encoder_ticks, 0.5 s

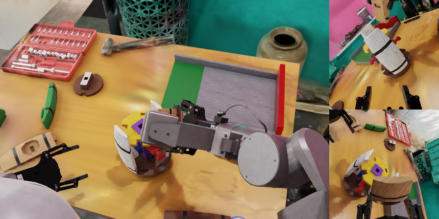R joints -13 42 -6 -126 -17 9 48, 380 -112 199, 53 64 -56, 80 -15 58, 61. L joints -23 66 89 -105 -1 -18 27, 322 103 97, 62 -75 -24, -72 -41 -56, 59. Camera 12 -202 725, 60 17 -78, 19 -98 -8
1900,2531,1977,612,1855,2156,2597,61,1786,2796,3058,851,2037,1841,2359,59

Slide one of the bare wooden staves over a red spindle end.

1824,2337,1981,665,1926,2476,2583,19,1799,2798,3042,849,2038,1842,2355,59
